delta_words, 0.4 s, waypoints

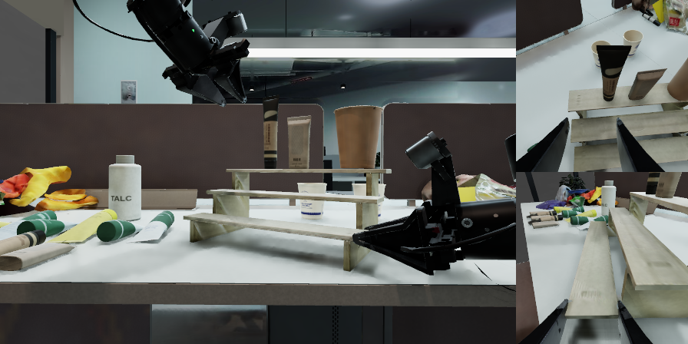R 136 77 353, -82 17 55, 56 1 83, 49. L -47 -121 502, 51 54 67, 79 0 -61, 44. Camera 116, 0 0 100, 100 0 0

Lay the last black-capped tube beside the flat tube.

R right 0 tipaway 0 close 7 L right 38 down 5 away 20 tipaway 7 cw 4 tipright 6 close 1
